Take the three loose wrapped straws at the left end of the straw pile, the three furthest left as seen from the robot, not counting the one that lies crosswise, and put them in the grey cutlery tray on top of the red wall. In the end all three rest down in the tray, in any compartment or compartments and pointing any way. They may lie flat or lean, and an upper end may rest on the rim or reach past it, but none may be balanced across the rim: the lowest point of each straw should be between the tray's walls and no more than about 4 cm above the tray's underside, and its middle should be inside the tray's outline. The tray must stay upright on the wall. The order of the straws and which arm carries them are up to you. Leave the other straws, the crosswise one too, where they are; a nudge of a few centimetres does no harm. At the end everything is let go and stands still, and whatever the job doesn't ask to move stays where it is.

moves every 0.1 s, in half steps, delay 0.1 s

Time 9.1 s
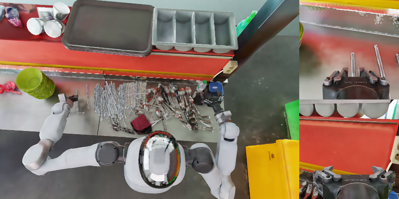C573 R600756349479525595597497522102e608767194 L354819360490579561599500516026e369712236

L502510504
L500510504
L500510504
L500510502
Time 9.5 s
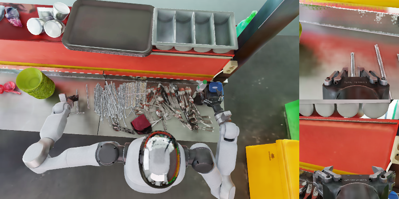C573 R600756349479525595597497522102e608767194 L354821361490578561599500516026e369711238

L500510502
L500508500
L502508502
L502510502
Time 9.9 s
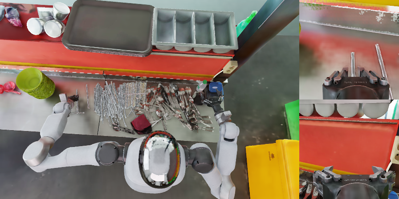C573 R600756349479525595597497522102e608767194 L354822361490578561599500516026e369711240

L500510502
L498510502
L500510502
L500512502
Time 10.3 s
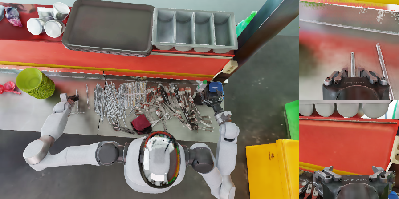C573 R600756349479525595597497522102e608767194 L354824362490578561599500516026e368711242

L500512502
L500500500
L500500500500500500500
hold
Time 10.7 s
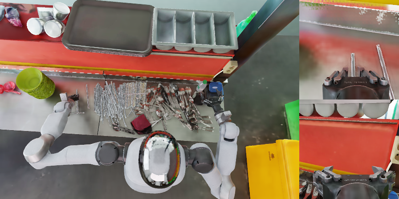C573 R600756349479525595597497522102e608767194 L353824363490578562599500516026e368711243

hold
L502502500500500500475
L502502500500500500475
L502500500500500500485
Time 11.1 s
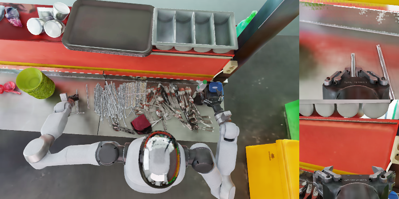C573 R600756349479525595597497522102e608767194 L354824363490578562599499516012e368711243

L502500500500500500493
L502500500500500500493
L502500500500500500493
L502480500
L502460500
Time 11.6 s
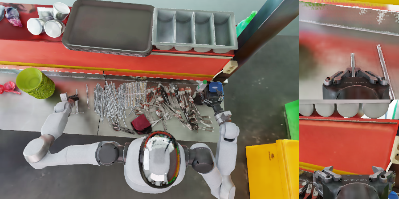C573 R600756349479525595597497522102e608767194 L354823363490578562599500516008e369711241

L514430507504502500493
L532414507508506498493
L554414510512510499493
L566422509514510499493
